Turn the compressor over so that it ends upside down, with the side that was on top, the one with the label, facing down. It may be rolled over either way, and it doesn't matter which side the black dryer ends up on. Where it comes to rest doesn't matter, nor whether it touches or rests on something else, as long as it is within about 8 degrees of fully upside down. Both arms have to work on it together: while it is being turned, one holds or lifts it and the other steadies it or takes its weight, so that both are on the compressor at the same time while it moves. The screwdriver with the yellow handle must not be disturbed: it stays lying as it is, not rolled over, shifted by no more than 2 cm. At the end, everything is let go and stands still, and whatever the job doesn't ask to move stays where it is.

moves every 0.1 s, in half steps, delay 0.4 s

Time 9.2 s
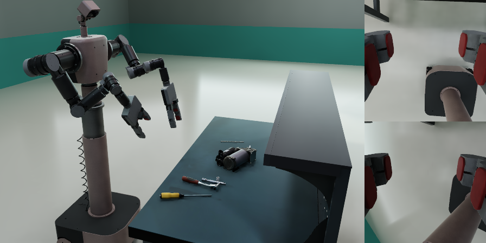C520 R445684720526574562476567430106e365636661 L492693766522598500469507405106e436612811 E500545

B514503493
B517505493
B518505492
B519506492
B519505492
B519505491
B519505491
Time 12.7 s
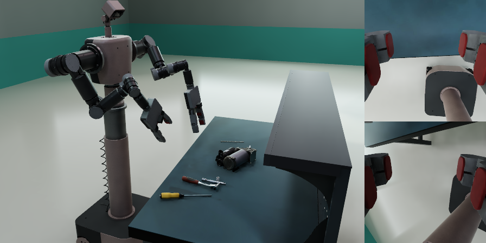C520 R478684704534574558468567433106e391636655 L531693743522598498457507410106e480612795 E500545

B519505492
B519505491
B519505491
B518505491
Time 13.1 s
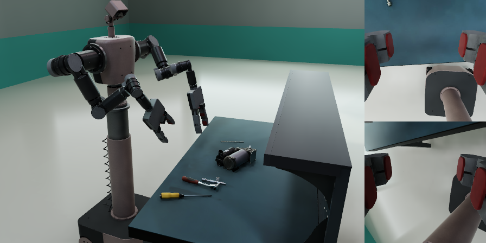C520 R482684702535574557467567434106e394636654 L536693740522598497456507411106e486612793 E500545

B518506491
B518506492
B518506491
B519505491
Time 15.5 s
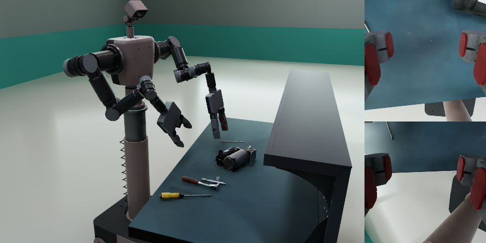C520 R506684686540574554460567437106e414636648 L563693719522598495447507415106e519612776 E500545

B518505491
B518505491
B518505492
B518504492
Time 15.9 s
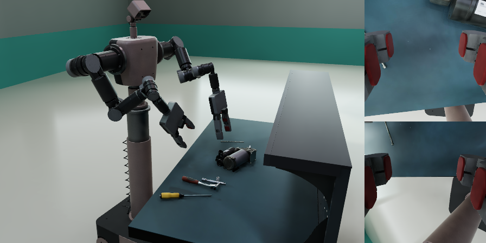C520 R510684683541574553459567438106e418636646 L568693715521598495446507416106e524612773 E500545

B518504491
B519504491
B519504491
B519504491
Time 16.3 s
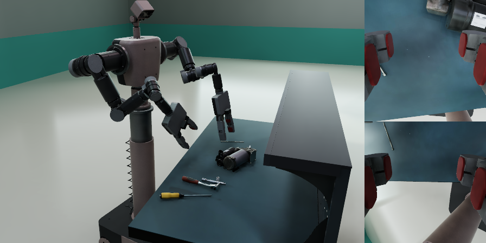C520 R514684680542574552458567439106e421636645 L572693711521598495445507417106e529612770 E500545

B519504491
B519503492
B519503492
B519503491
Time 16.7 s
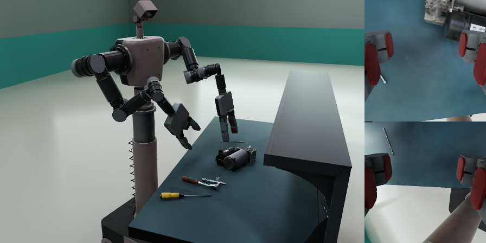C520 R518684677543574552457567439106e424636644 L576693708521598494443507418106e534612767 E500545

B519503491
B519503491
B519503492
B519503492
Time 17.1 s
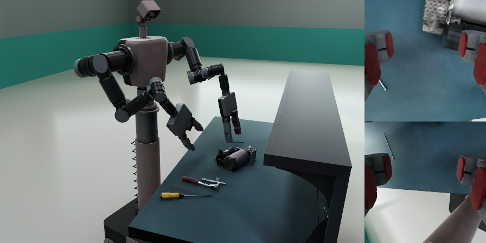C520 R522684675544574551456567440106e427636642 L581693704521598494442507419106e540612764 E500545

B519503491
B519503491
B519503491
B519503492
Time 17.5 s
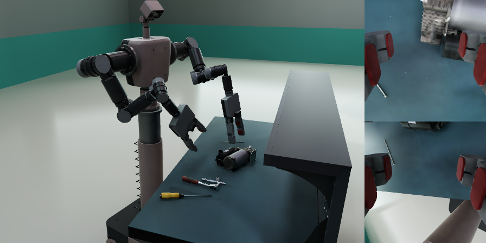C520 R525684671544574550455567441106e430636641 L585693700521598494441507420106e545612761 E500545

B519503492
B519503491
B519503491
B519503491
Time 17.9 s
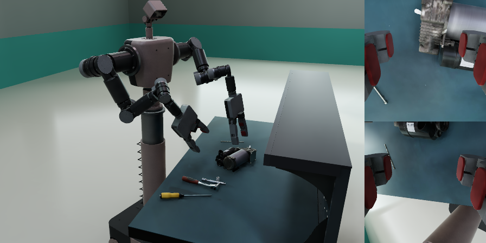C520 R529684668545574549454567442106e434636639 L589693696521598493439507421106e550612757 E500545

B519503491
B519503492
B519503492
B519503492
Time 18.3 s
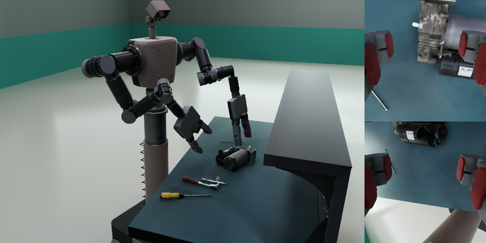C520 R533684665546574549453567442106e437636638 L593693691521598493438507422106e555612754 E500545

B519503491
B519503491
B519503491
B519503491
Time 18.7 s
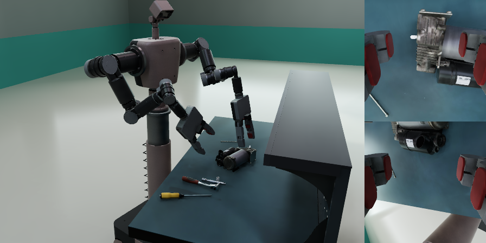C520 R536684662547574548452567443106e440636636 L597693687521598492437507423106e560612750 E500545

B519503492
B519503492
B519503491
B519503491
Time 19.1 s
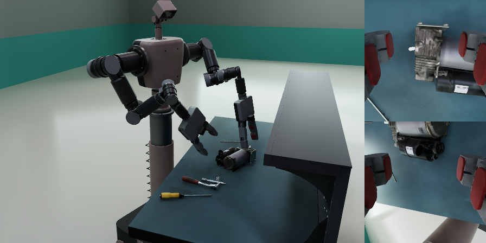C520 R540684658548574547451567444106e443636634 L600693683521598492436507424106e565612746 E500545

B519503491
B519503492
B519503492
B514502494
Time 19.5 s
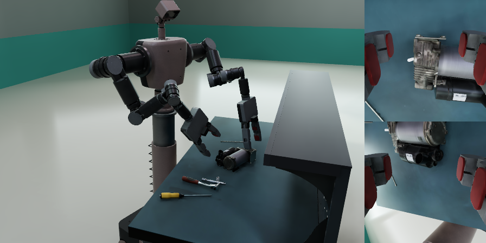C520 R543684655548574546451567445106e446636632 L604693678520598492434507425106e570612742 E500545

B509501496
hold
hold
hold
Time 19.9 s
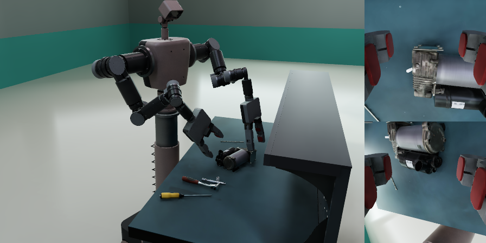C520 R546684652549574546450567445106e448636631 L608693674520598492433507426106e574612739 E500545

hold
hold
L490500507500500500494
L481498515500498500494
